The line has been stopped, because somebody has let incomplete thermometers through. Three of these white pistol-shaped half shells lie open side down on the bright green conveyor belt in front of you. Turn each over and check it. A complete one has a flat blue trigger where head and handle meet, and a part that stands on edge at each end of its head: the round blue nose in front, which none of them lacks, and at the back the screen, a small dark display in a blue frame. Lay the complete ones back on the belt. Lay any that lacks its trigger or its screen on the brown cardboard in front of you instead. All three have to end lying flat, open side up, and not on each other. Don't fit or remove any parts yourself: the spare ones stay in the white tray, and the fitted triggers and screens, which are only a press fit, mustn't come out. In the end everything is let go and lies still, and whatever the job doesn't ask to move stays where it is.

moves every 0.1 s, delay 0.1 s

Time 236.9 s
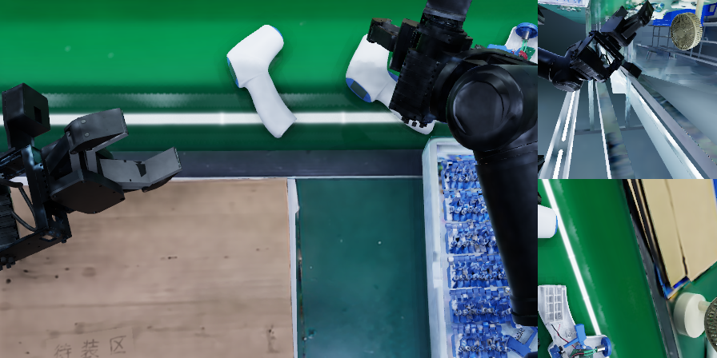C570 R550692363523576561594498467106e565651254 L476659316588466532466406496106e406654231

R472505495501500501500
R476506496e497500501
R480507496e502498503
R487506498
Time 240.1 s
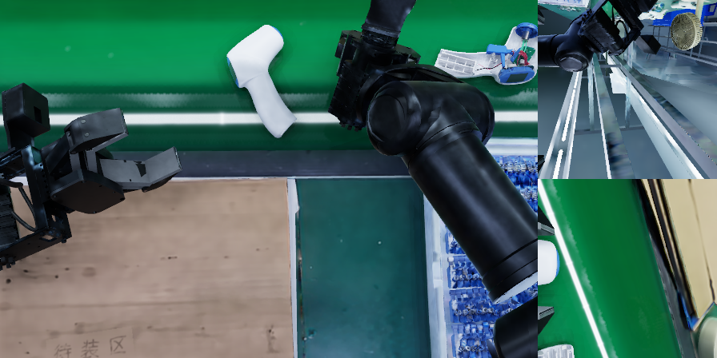C570 R538712372524574562593499464063e559643264 L476659316588466532466406496106e406654231

R495499501500499500460e501496504
R498499502501499500471
R500500501501500500473
R499500500500500500473
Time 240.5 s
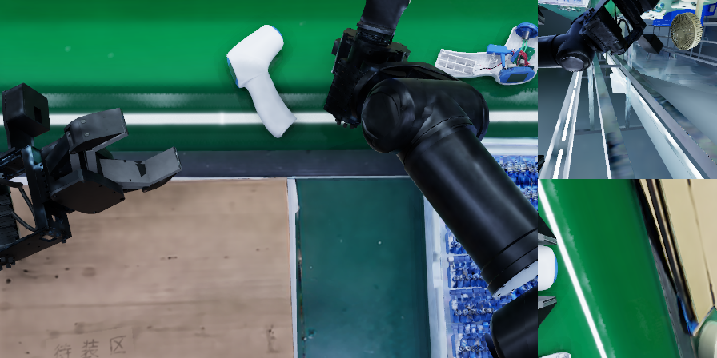C570 R537712373524574563594500465049e558642266 L476659316588466532466406496106e406654231

R499500499500500500473
R498492499499500502490 L501503500502498501500
R497483499499500504490 L502505501504496502500
R495476498498502509490 L502507500504495503500
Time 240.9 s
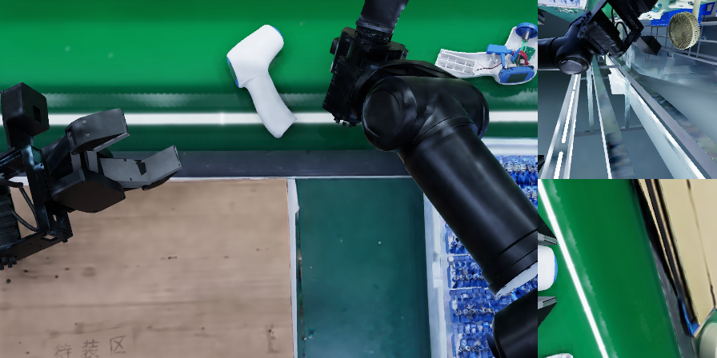C570 R536711372523575562594501465049e558642266 L476659316588466533467406494106e406654230

R492475495496502513490 L503506500504494502500
R488476494496502516490 L503506500505494502500
R487478494496503517490 L503507499505495502500
R484481492495503517490 L502507500504495502500
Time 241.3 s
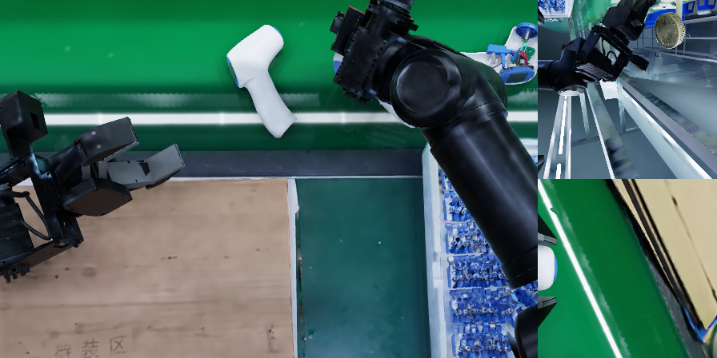C570 R531700370508581558591518462049e563643264 L477662317587468538472405483106e407656226

R483481491495503517490e508500498 L503507500504494502500
R481482491495503517490e508501498 L504506500505494502500
R483483492495503515490 L504506500505495502500
R482482491495504516490 L503506501504495502500
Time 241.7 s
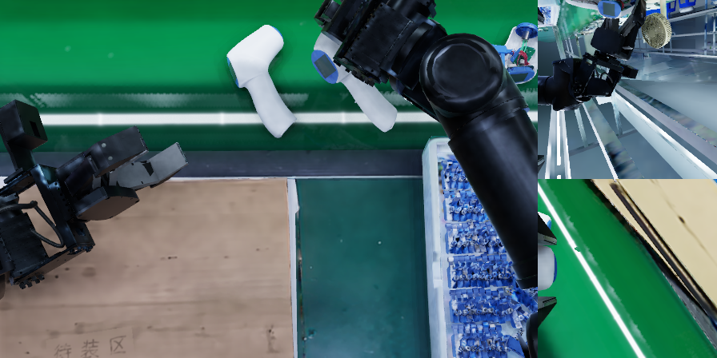C570 R522692367489585552582537457049e565643263 L478664318584468543477406474106e409658222

R478482490495503518490 L503507501504495502500
R475483489495502518490 L503507500505494502500
R477484490495503518490e501504495 L504506500504494502500
R475484490495503518490e502504495 L505506500504495502500
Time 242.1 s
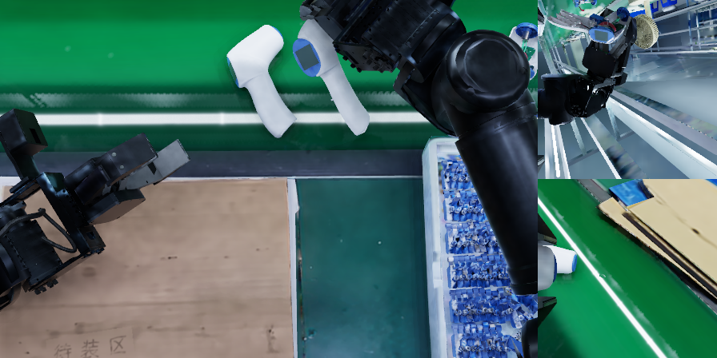C570 R514685363469583547568554450049e564645261 L478667319582467547483408466106e411659219

R479485490495502516490 L504506501505495502500
R481485490495503517490 L504506501504495502500
R477483490495503518490 L505506500504495502500
R475484488494503518490e499506493 L505505501504494502500
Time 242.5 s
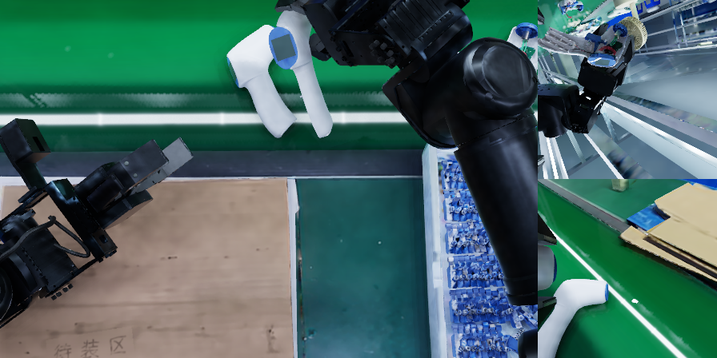C570 R506679360453576545553564445049e564647259 L479669319580467551488409459106e414660216

R478484490495503516490e503504495 L506505501504495502500
R488492493498501508490 L505503500502497501500
R492494495498501507490 L503502500502498501500
R491492496497501509490 L503502501502497501500e499500499
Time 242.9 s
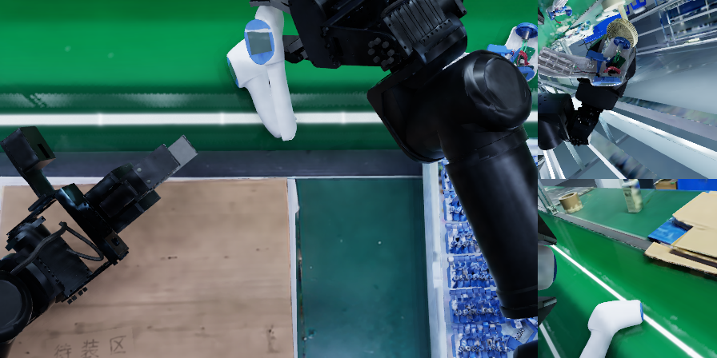C570 R498672357439567542536571439049e564649257 L481670320577466554494412453106e416661214

R489490496497501509490e506499500 L504501501502498500500e498499499
R490492497498501507490e509498501 L504503499501499501500
R496496498499501503490 L502502500501498501500
R497494499499501504490 L502501501501498501500
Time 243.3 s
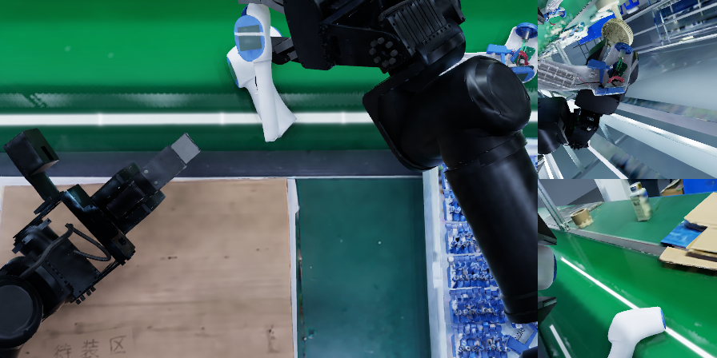C570 R494669355432561541527572437049e565649256 L482670321575465555496413451106e416661214

R496494499499500505490 L503501501501498501500
R496495499499501505490e509497502 L502501501502498501500
R495495499499501505490e511496503 L503501500502498501500e497499500
R499496499499500502490 L503501500e496499500
